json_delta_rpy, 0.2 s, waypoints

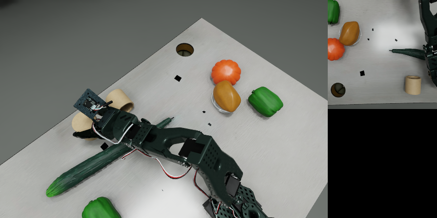R 350 137 85, 87 33 -38, 35 -94 -1, 59. Camera 74 139 553, 34 -30 -89, -64 -77 2

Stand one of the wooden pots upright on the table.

{"arm": {"position": {"x": 2.0, "y": -10.0, "z": 14.3}, "rotation": {"roll": -2.1, "pitch": 5.7, "yaw": -0.9}, "grip": 0.48}}
